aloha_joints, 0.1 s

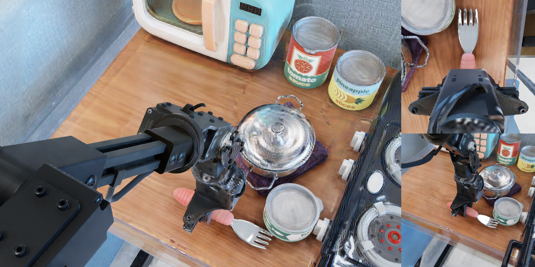R joints -1 5 39 3 44 87, 256 -4 31, 2 0 -100, -100 0 -2, 21. Camera 27 -126 582, 48 28 -83, 50 -86 0
[-0.019, 0.091, 0.676, 0.044, 0.770, 1.511, 0.40]

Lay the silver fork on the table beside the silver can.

[-0.037, 0.134, 0.678, 0.051, 0.757, 1.489, 0.00]
